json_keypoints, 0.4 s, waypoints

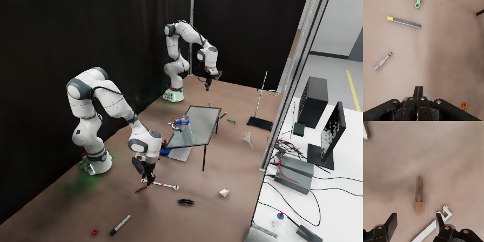R 371 -502 63, -12 -22 -97, -89 46 1, 62. L 380 401 281, -5 1 -100, 4 -100 -2, 1. Camera 954 -1103 1122, -39 70 -60, 88 48 0
{"right": {"points": [385.8, -475.3, 179.2, 408.0, -520.9, 62.9, 334.8, -483.5, 63.3]}, "left": {"points": [386.6, 399.4, 401.2, 380.7, 390.7, 281.2, 379.9, 411.4, 281.5]}}

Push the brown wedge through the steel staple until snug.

{"right": {"points": [381.7, -478.5, 178.7, 404.5, -522.0, 61.7, 331.3, -485.1, 62.5]}, "left": {"points": [386.1, 399.6, 401.3, 380.9, 390.7, 281.3, 380.2, 411.2, 281.6]}}
